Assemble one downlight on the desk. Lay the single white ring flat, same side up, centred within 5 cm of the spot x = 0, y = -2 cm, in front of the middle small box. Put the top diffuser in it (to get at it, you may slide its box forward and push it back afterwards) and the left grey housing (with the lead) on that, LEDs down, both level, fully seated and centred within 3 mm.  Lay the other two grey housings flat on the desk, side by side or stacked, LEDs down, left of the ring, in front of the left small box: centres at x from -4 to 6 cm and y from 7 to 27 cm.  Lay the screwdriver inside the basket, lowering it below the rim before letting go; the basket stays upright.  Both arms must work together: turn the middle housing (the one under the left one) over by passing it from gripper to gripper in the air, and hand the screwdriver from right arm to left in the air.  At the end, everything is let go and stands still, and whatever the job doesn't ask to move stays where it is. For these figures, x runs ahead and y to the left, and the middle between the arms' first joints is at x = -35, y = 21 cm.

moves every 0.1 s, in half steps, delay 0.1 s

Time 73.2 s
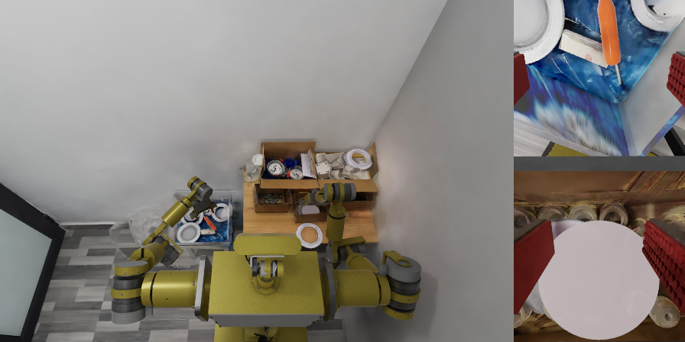C556 R569808413501594535600499498056e584789347 L431864423500600500586500551083e395786357

R500500500500500500524
R500500500500500500517
hold
hold
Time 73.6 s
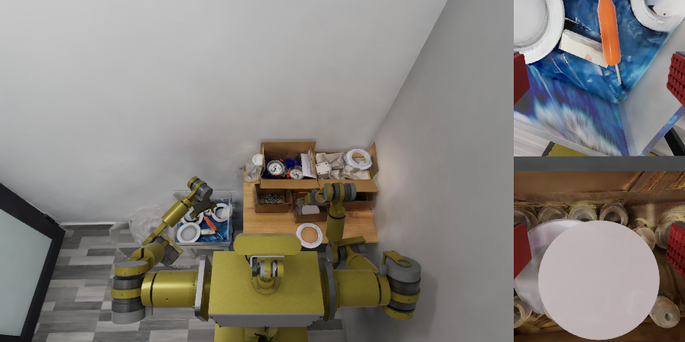C556 R569808413501594535600499498080e584789347 L431864423500600500586500551083e395786357

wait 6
R500502500
R500504500
R500504500
R500504500e520504504
R500506500e524504506
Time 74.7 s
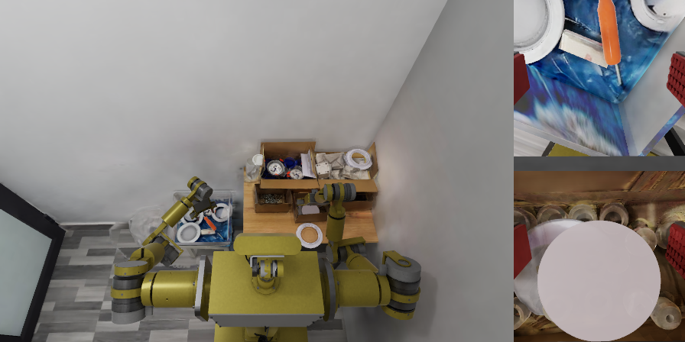C556 R568809413501594535600499498080e585790347 L431864423500600500586500551083e395786357

R504504502
R502504501
R499504502501500503500
R500504500
